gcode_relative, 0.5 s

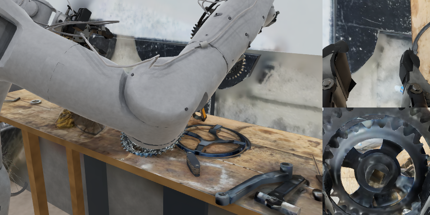R 592 -252 250, 60 65 -45, 4 -60 -80, 104. L 473 146 229, 70 -60 -38, -54 -10 -83, 53. Camera -110 -767 360, 64 70 -32, 74 -67 0

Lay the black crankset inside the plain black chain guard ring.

T1 G91 G1 X-20.6 Y57.5 Z24.1 A12.8 B3.6 C4.3 S63.3
T2 G91 G1 X-0.4 Y-28.0 Z25.2 A2.0 B-14.5 C-14.9 S53.7
